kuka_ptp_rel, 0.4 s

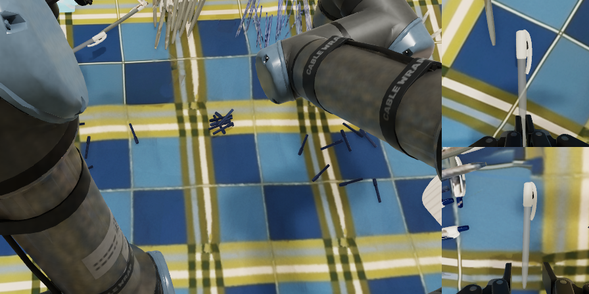R joints -66 -102 -123 -45 90 110, 480 -183 39, 0 0 -100, -100 -6 0, 35. L joints -68 -107 -114 -50 90 77, 527 313 49, -2 -1 -100, -82 -57 2, 7. Camera -16 -14 844, 40 2 -91, 1 -100 -1

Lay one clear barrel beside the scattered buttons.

R: PTP_REL {A1 -0.03, A2 0.04, A3 0.17, A4 -0.37, A5 0.04, A6 -0.41}
R: GRIP(35.1)
L: GRIP(0.0)
